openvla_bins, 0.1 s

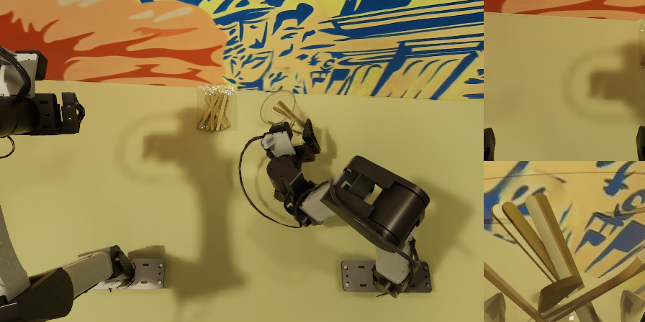R 129 -85 862, 15 -88 46, 84 -13 -52, 77. L -346 -90 628, 0 -19 98, 100 -1 -1, 98. Camera 880, -3 -32 -95

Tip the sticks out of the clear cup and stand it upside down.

128 128 128 128 128 128 196 128 128 128 128 128 128 255
